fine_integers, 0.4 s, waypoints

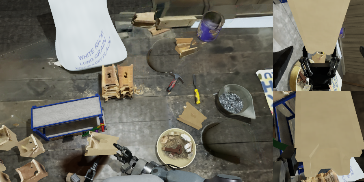R 324 109 266, 57 82 5, 28 -25 93, 67. L 238 173 322, 86 -37 -37, 28 -27 92, 95. Camera 68 -4 1494, 43 -3 -90, -5 -100 1
32426,10900,26551,9843,18097,21515,6746,23800,17319,32174,17814,10044,8478,9486

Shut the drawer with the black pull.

32740,11020,26945,9868,17799,21668,4764,23523,17365,31885,17873,10071,8396,9563
